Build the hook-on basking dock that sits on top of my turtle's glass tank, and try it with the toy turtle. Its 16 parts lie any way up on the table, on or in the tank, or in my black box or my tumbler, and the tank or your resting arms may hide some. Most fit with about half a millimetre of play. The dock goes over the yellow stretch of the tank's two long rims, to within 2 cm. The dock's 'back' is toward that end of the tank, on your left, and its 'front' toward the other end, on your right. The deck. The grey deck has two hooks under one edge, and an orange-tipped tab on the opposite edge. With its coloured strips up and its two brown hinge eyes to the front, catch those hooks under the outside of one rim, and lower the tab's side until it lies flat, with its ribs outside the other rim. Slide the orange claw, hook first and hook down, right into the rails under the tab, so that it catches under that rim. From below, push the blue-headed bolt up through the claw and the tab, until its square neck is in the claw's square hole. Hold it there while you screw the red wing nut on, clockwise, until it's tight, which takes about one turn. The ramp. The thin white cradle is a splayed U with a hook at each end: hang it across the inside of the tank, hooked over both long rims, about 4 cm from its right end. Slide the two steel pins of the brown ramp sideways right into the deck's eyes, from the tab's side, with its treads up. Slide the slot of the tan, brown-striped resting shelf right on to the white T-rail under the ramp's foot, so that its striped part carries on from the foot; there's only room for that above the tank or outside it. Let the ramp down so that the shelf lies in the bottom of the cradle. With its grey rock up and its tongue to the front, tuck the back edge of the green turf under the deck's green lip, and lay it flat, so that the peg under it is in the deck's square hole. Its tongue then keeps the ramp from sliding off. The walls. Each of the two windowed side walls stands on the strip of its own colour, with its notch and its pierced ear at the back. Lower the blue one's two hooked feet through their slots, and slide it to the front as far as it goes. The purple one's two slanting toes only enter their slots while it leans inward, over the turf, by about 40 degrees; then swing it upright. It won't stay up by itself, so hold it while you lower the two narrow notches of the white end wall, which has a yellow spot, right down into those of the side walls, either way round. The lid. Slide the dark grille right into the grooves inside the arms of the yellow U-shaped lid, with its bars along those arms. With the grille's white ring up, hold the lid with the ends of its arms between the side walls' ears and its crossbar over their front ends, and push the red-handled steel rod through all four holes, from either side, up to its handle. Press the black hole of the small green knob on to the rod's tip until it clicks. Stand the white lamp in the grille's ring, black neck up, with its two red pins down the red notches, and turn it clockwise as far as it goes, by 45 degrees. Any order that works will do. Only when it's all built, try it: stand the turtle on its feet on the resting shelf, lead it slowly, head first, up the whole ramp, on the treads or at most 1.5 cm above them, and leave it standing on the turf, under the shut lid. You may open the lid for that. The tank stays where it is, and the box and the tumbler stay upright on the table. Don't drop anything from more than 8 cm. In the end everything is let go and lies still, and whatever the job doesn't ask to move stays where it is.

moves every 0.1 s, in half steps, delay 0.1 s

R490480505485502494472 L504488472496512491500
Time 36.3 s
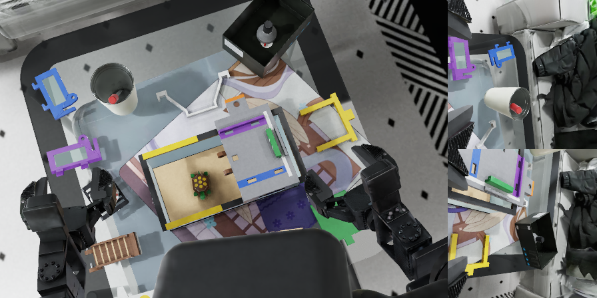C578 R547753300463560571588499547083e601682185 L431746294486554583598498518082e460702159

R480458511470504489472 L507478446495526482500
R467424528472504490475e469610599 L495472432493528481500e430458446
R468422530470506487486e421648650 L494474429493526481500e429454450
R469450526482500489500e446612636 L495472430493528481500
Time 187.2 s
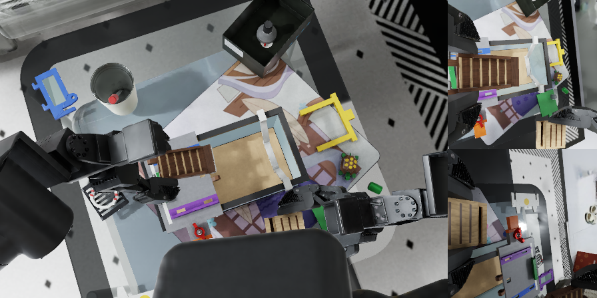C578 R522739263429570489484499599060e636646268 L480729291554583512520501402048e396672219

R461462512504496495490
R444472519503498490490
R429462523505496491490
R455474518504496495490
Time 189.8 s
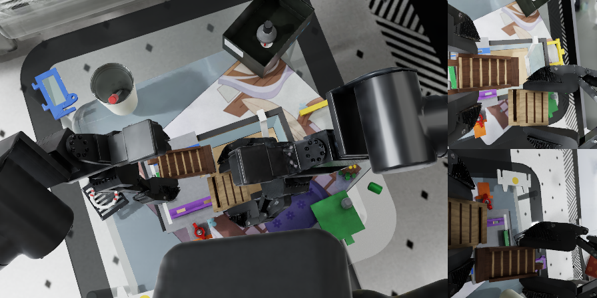C578 R499731280440579489479498598060e615661291 L480729291554583512520501402048e396672219

R499500512
R497500512
R497500512
R497500512
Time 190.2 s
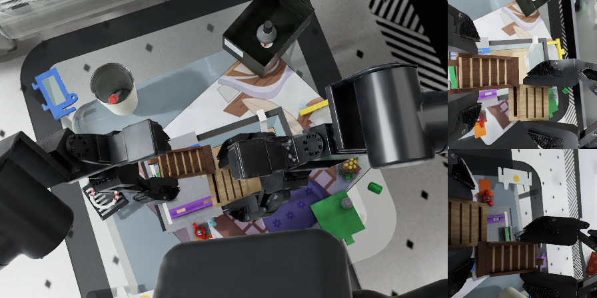C578 R498731282440579489479498598060e615661291 L480729291554583512520501402048e396672219

R498500508
R499500504
hold
hold
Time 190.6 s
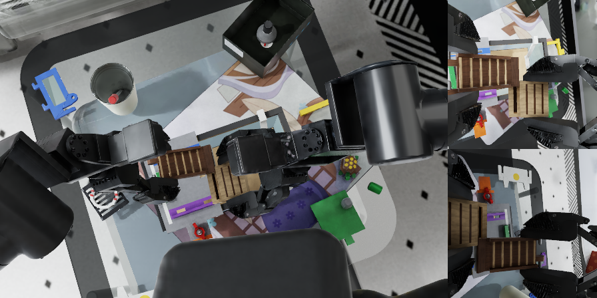C578 R498731283440579489480498598060e614661291 L480729291554583512520501402048e396672219

R497498512
R493498523
R493500531
R492500533
R494500519
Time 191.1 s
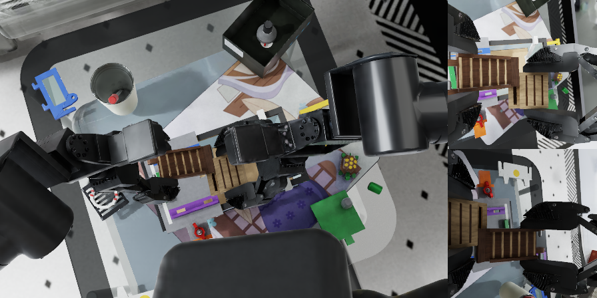C578 R497731288440579489479498598060e614660292 L480729291554583512520501402048e396672219

R496498515
R497498516
R496500520
R496500513
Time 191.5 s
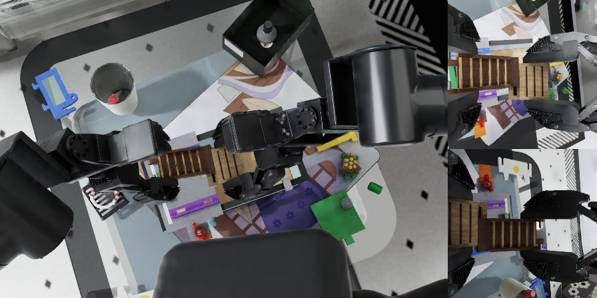C578 R497731291440579489479498598060e613660293 L480729291554583512520501402048e396672219

R497500512
R497500512
R496500515
R496498515
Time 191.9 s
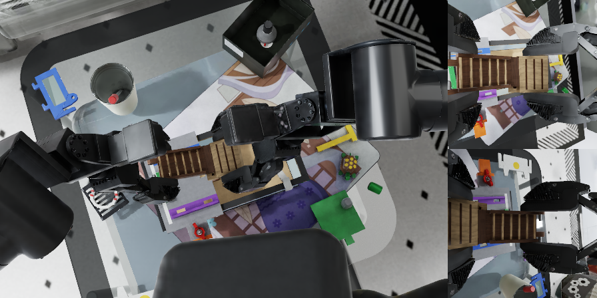C578 R496731294440579489479498598060e612660293 L480729291554583512520501402048e396672219

R497498510
R499500504
R499500504
R499500504
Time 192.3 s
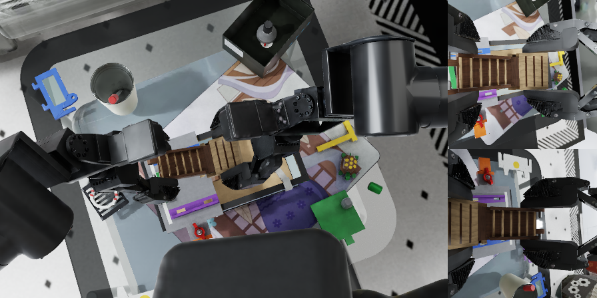C578 R496731294440579488479499598060e612660293 L480729291554584512520501402048e396672219

R499500504
R499498504
R499498504
R499500504
R499500504
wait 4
R499498502500502500515
R499498502500502500515
R499500502500500500513
R503502497499498498507
